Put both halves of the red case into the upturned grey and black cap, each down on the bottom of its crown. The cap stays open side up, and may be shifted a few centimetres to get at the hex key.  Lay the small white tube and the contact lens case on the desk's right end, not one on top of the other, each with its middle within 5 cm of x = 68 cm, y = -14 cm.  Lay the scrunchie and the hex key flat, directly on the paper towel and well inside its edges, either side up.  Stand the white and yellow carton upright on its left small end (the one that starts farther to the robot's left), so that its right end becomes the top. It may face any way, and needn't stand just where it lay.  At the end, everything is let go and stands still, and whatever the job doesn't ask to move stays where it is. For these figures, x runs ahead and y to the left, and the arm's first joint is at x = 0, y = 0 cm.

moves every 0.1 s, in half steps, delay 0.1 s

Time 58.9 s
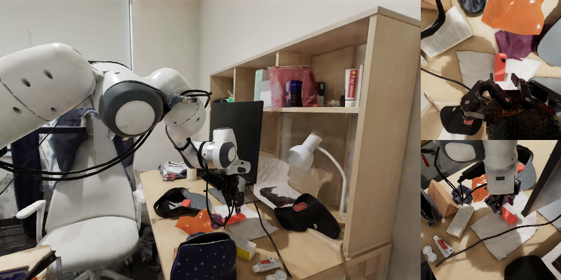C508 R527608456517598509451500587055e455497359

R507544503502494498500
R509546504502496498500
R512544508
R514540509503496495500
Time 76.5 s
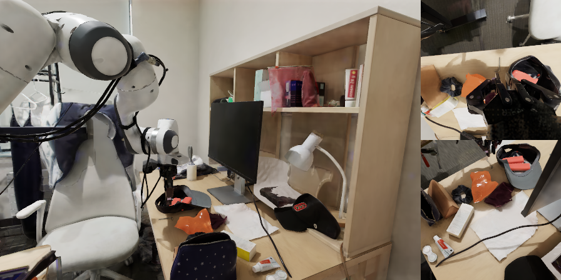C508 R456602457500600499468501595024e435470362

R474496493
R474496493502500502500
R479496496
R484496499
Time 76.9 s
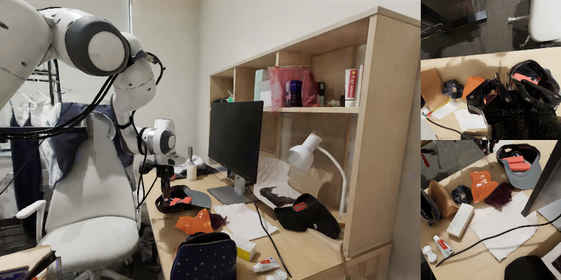C508 R454602456500600499468501595024e434469361

R488496503
R491496506
R493496506
R497498505
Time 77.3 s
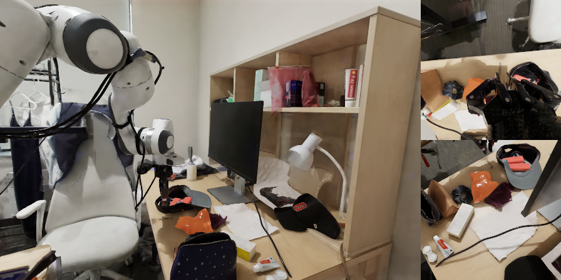C508 R452602455500600500468500595024e434468360

hold
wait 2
R497530503
R495556505500498500500
R495564505
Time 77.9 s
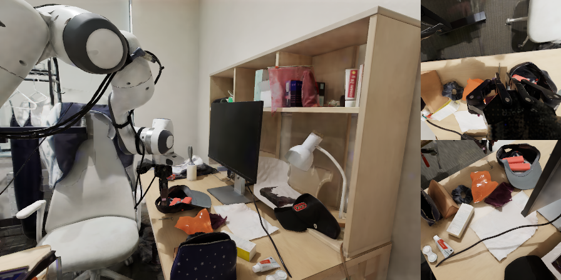C508 R452603455499600500469499595024e434469361

R497576507500496498500
R500576510
R503570512500494498500
R505562513
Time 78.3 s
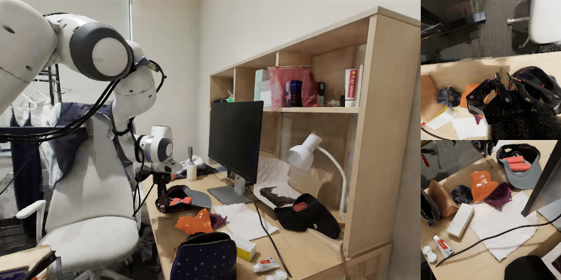C508 R450611454499600500468499595024e436472363

R508554517
R510546518
R510542518
R510538518
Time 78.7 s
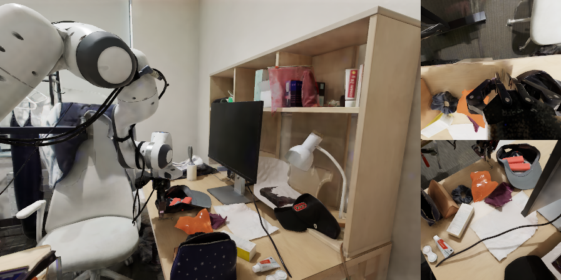C508 R450615454498600500467499594024e437475365

R510538516
R510540516
R510540516
R512534516
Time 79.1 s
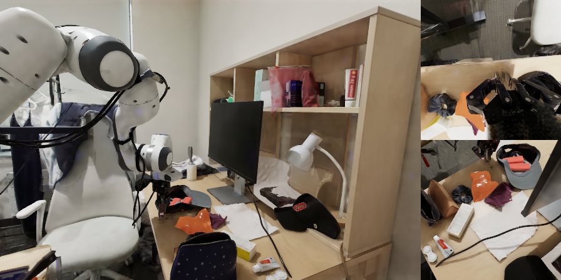C508 R450618454498600501467499594024e438476366

R512530516
R512524516
R511522514
R509522514
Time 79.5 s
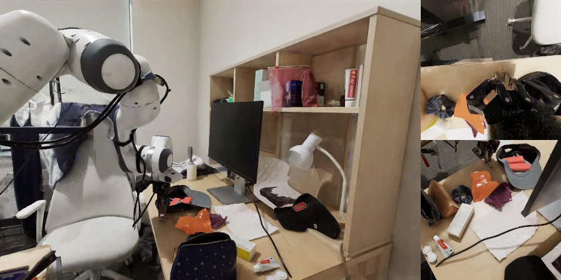C508 R450618455498600501467499595024e438477366

R509522514
R507522513
R504516509
R503510505
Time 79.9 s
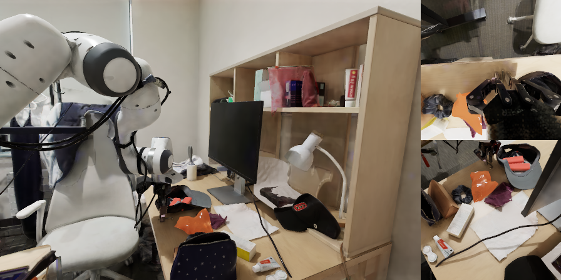C508 R451620456500600501466499594024e438479367

R502510500
R500500500
hold
hold
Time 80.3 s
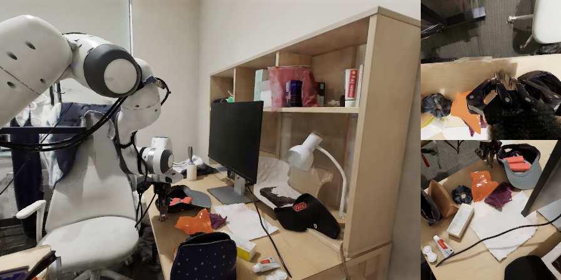C508 R451620457500600501466499594024e438479368

hold
R499500496
R499500496
R499500496500500500476
R499500496500500500476
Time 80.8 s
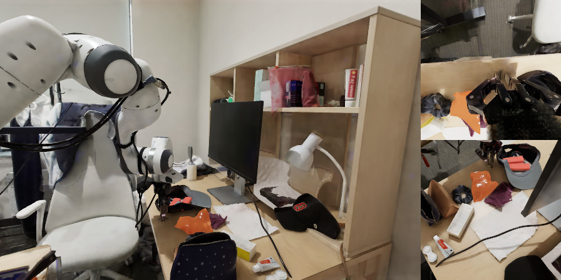C508 R451620457500600501466499594022e438479368

R499500496500500500479
R497500497500500500489
hold
hold
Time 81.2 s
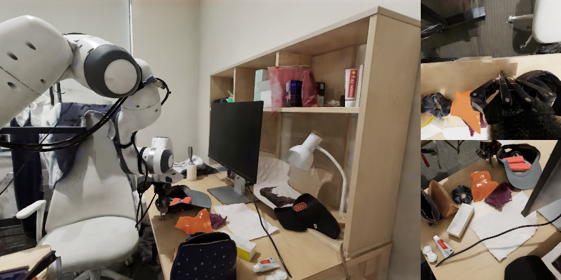C508 R451620457500600501466499594003e438478368

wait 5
R497458497
R497416497
R514376499500496498497
R532344495499492496497
R562368493499488494497
